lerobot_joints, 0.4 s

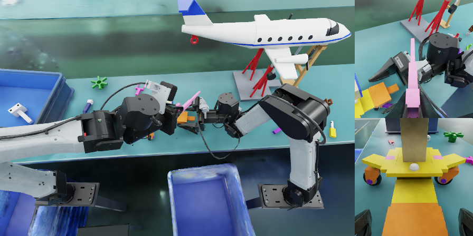R joints 38 124 47 62 -46 -11, 292 -18 60, 9 98 -18, 100 -9 1, 83. L joints -70 85 65 -9 -22 -30, 214 0 242, 63 -63 -45, -57 -77 28, 10. Camera -85 -3 714, 49 1 -87, 1 -100 -1
{"right_j1.pos": 38.1, "right_j2.pos": 124.3, "right_j3.pos": 46.9, "right_j4.pos": 62.5, "right_j5.pos": -45.7, "right_j6.pos": -11.2, "right_grip.pos": 85, "left_j1.pos": -69.9, "left_j2.pos": 85.0, "left_j3.pos": 65.2, "left_j4.pos": -8.9, "left_j5.pos": -22.1, "left_j6.pos": -29.9, "left_grip.pos": 10}

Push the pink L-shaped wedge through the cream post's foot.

{"right_j1.pos": 38.1, "right_j2.pos": 124.7, "right_j3.pos": 47.0, "right_j4.pos": 62.6, "right_j5.pos": -45.8, "right_j6.pos": -10.8, "right_grip.pos": 62, "left_j1.pos": -69.9, "left_j2.pos": 85.0, "left_j3.pos": 65.2, "left_j4.pos": -8.9, "left_j5.pos": -22.1, "left_j6.pos": -29.9, "left_grip.pos": 0}
